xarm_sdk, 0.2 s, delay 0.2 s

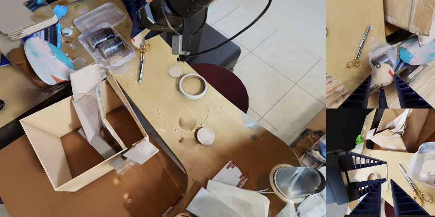R 366 178 151, 47 67 -57, 28 -73 -63, 21. L 384 212 132, 42 -46 -79, 84 -14 53, 48. Camera 626 575 549, -30 -34 -89, -75 67 0
right.set_servo_cartesian([365.7, 178.3, 151.1, -132.4, -31.7, -9.1])
right.set_gripper_position(170)
left.set_servo_cartesian([384.2, 212.4, 132.4, 146.2, 19.0, 68.3])
left.set_gripper_position(391)

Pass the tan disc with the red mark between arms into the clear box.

right.set_servo_cartesian([378.1, 191.3, 137.1, -132.4, -31.7, -9.1])
right.set_gripper_position(97)
left.set_servo_cartesian([384.2, 212.4, 132.4, 146.1, 19.1, 68.3])
left.set_gripper_position(358)
